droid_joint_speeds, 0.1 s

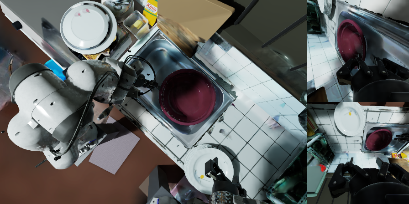R joints 4 -62 10 -160 5 127 7, 352 -233 388, 50 0 -87, 0 100 0, 89. L joints -15 17 12 -147 -105 137 65, 452 183 20, 33 -64 -69, -33 61 -72, 44. Camera 303 59 1082, 8 7 -99, 67 -74 0

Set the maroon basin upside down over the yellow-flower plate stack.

[0.00, 0.00, 0.00, 0.00, 0.00, 0.00, 0.00, 0.00, -0.07, 0.12, -0.07, 0.08, -0.18, 0.03, 0.06, 0.50]
